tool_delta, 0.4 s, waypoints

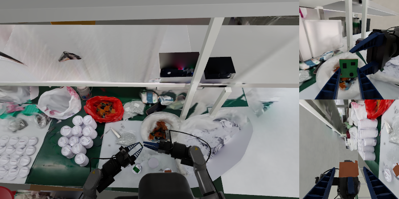R -34 1100 293, -97 0 23, 0 100 0, 56. L -69 1102 283, 76 0 65, 65 0 -76, 31. Camera 1299, -1 88 47, 100 1 0

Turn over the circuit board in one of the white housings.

R490499517500500500499 L500500500500500500489
